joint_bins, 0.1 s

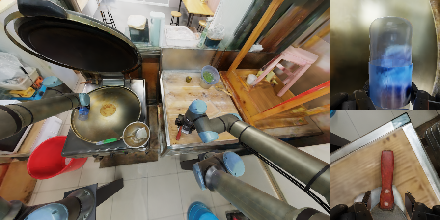R joints 95 -107 144 -127 -91 42, 275 -258 812, 0 0 -100, 60 80 0, 56. L joints 83 -55 100 -136 -91 -7, 634 465 712, 0 0 -100, -1 100 0, 59. Camera 90 -1 1506, 45 -21 -87, -24 -96 11

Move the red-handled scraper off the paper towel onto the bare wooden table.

128 128 128 128 128 128 164 128 127 128 129 128 128 55
